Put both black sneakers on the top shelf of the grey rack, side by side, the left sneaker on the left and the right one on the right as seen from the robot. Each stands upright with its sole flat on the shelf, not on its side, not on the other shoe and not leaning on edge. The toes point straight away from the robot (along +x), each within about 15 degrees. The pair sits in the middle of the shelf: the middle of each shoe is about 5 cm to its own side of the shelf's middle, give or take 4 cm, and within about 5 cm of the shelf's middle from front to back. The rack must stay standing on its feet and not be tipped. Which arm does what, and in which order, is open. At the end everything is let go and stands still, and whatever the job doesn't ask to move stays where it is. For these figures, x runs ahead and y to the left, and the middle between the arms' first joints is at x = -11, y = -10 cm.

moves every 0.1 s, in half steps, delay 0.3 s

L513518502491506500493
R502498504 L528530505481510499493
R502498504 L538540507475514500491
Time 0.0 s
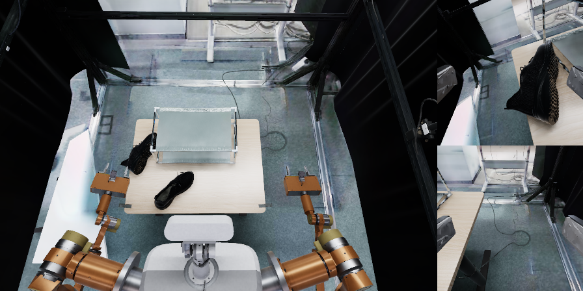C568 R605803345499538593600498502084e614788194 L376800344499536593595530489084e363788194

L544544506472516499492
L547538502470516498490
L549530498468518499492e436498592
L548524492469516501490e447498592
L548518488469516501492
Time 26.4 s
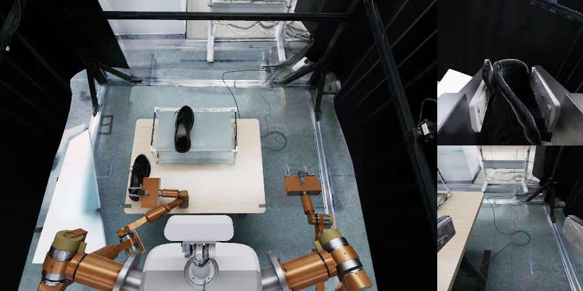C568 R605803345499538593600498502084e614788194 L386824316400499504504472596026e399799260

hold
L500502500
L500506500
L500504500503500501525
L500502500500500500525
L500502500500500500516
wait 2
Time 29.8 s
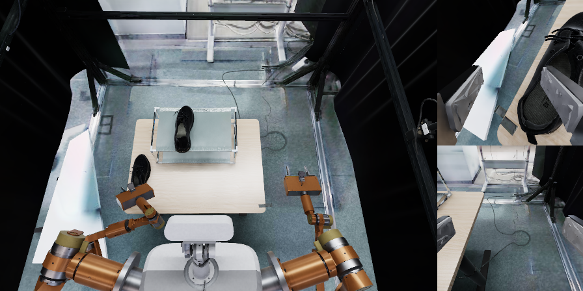C568 R605803345499538593600498502084e614788194 L387813320439562550579539547043e359796251

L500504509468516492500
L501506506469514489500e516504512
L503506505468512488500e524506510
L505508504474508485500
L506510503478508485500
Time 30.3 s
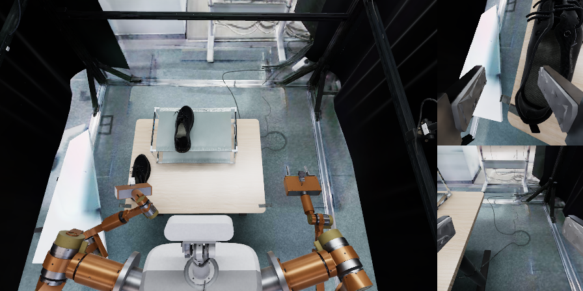C568 R605803345499538593600498502084e614788194 L388815322451579538587544520038e359796256

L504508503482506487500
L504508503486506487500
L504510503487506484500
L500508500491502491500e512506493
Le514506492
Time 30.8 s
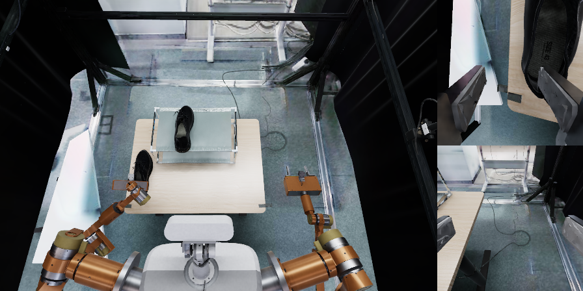C568 R605803345499538593600498502084e614788194 L389816323465591523594535504038e362796259

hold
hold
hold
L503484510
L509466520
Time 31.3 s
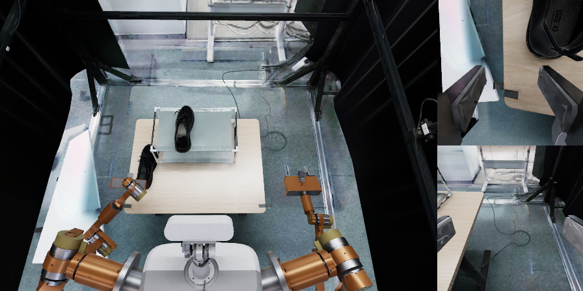C568 R605803345499538593600498502084e614788194 L389818323470594518595530500038e364797259

L524476537502502499500
L537492548
L528508551499502498500
L517518552
L506540540e513502502
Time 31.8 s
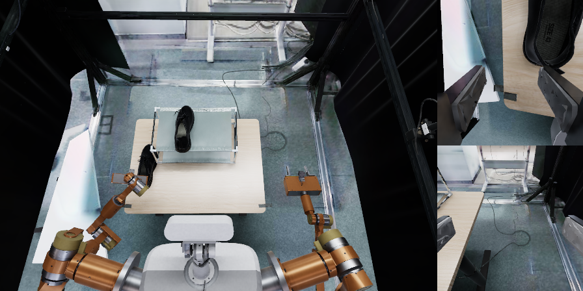C568 R605803345499538593600498502084e614788194 L392813328470594518595530500038e367796265

L497558529500502500500e502506483
L498536513
L489530506
L485542506
L491528505
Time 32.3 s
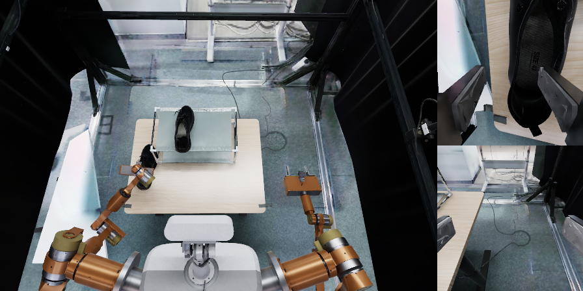C568 R605803345499538593600498502084e614788194 L395822339472594519596529498038e371796269

L490524503
L489528506
L492526507
L496514500
L496510502
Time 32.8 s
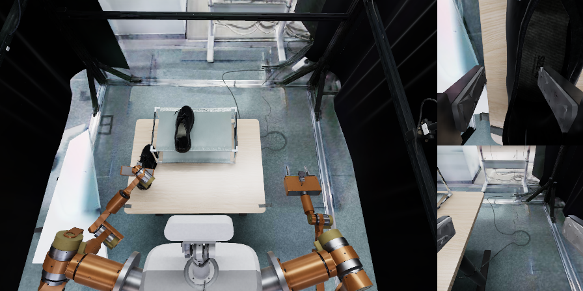C568 R605803345499538593600498502084e614788194 L393830341472594519596529498038e368796266

L495514503
L495514503
L496512502
L496508502
L496508502
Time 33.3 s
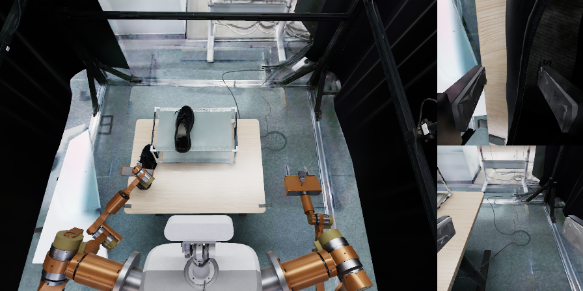C568 R605803345499538593600498502084e614788194 L392834342472594519596529498038e367796264

L496510502
L496510502
L498504501
hold
hold
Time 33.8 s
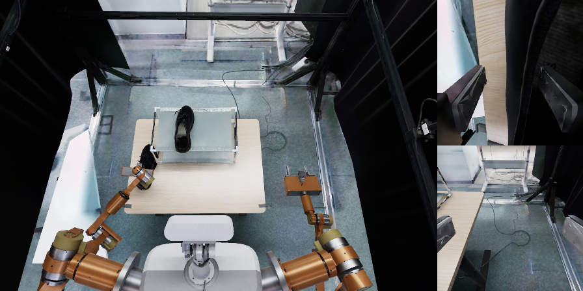C568 R605803345499538593600498502084e614788194 L391837342472594519596529498038e366796264

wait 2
L500500500500500500462
L500500500500500500462
L500500500500500500483
L500500500500498500493
L500500500500500500493
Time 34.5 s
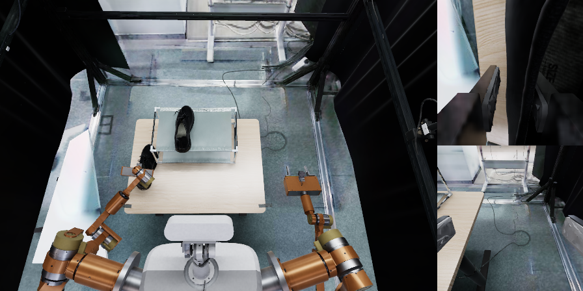C568 R605803345499538593600498502084e614788194 L391837342472594519596529497012e366796263

L500500500500500500493
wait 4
L487484498
L475466495
L470442496
L470424498
L480408502
